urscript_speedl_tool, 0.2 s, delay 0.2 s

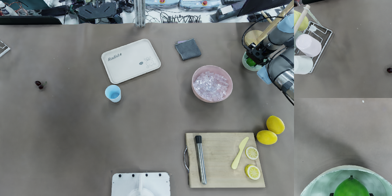R 596 788 503, 12 99 9, -59 0 81, 54. L -782 509 383, -3 99 16, 98 6 -18, 88. Camera 823, 0 94 34, 100 0 0

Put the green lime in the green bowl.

speedl(in_tool([-0.025, -0.064, -0.118, -0.27, 0.13, 0.01]), a=5) # right
rq_move(110) # right
speedl(in_tool([0.000, 0.000, 0.000, 0.00, 0.00, 0.00]), a=5) # left
rq_move(0) # left
